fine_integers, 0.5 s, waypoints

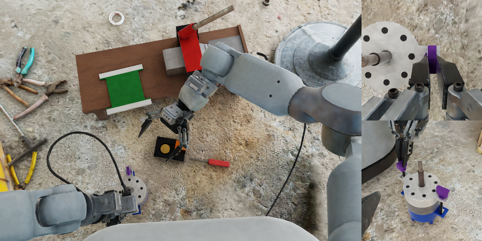R 319 73 242, -64 64 -43, 70 71 0, 100. L 172 145 160, 4 -35 -94, -99 -12 0, 8. Camera 104 7 1197, 29 -2 -96, -5 -100 0
31930,7347,24202,-7778,-18929,-4966,10040,17205,14469,16021,21589,-19044,3909,791

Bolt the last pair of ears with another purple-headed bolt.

31954,7351,24230,-7769,-18943,-4956,10111,17149,14456,14881,21607,-19036,3896,0
